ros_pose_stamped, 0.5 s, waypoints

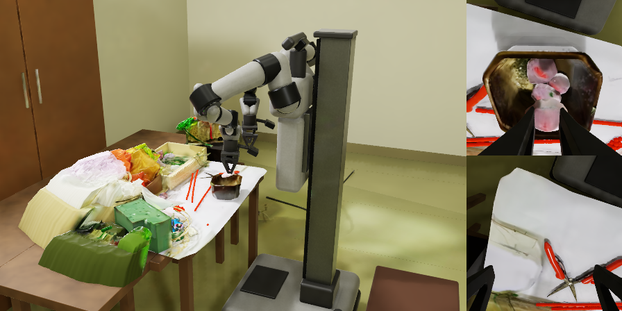R 249 -250 137, 0 0 -100, -36 93 0, 89. L 237 5 105, 2 0 -100, -28 96 0, 20. Camera -436 1681 831, 34 -87 -34, -93 -37 0
right_pose: {position: {x: 0.2486, y: -0.2503, z: 0.1373}, orientation: {x: -0.183, y: 0.983, z: 0.002, w: 0.002}}
right_gripper: {position: 0.0893}
left_pose: {position: {x: 0.2370, y: 0.0046, z: 0.1055}, orientation: {x: -0.141, y: 0.990, z: -0.001, w: 0.010}}
left_gripper: {position: 0.0203}

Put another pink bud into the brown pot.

right_pose: {position: {x: 0.2486, y: -0.2502, z: 0.1372}, orientation: {x: -0.183, y: 0.983, z: 0.002, w: 0.001}}
right_gripper: {position: 0.0899}
left_pose: {position: {x: 0.2227, y: -0.0050, z: 0.0957}, orientation: {x: -0.134, y: 0.991, z: 0.001, w: 0.003}}
left_gripper: {position: 0.0075}
